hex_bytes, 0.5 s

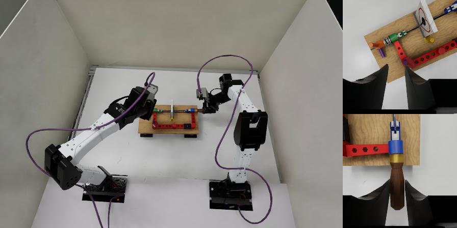R 178 886 498, -70 71 0, 2 2 100, 26. L -108 781 433, 31 71 63, 89 1 -45, 30. Camera 984, 0 88 47, 100 0 0

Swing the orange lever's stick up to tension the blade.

85780185A800800800D6B800800800800800800A62
